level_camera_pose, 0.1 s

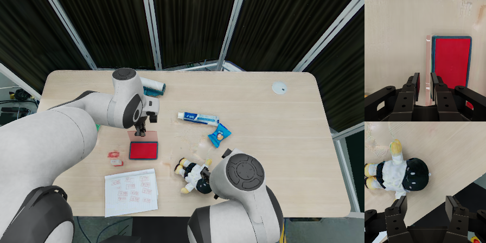R 117 706 50, 0 100 -1, 79 -1 -62, 52. L -164 828 284, 1 98 -21, 1 -21 -98, 16. Camera 905, 1 93 37, 100 -1 0
R529676263500600499579499438052 L459707321501598479501479402016

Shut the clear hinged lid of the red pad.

L458706319500600494501494400011
